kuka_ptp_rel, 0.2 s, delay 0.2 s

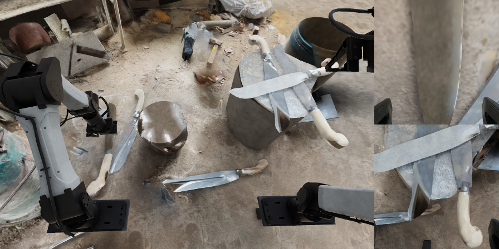R joints -14 78 99 -85 -7 -12, 275 -347 554, 45 1 -89, 0 -100 -1, 98. L joints 15 146 72 -13 -1 8, 358 397 52, 3 2 -100, 13 -99 -2, 82. Camera -23 45 820, 49 -4 -87, -3 -100 3

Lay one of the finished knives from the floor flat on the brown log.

L: PTP_REL {A1 0.00, A2 1.40, A3 0.98, A4 0.03, A5 -0.01, A6 -0.01}
L: GRIP(81.5)
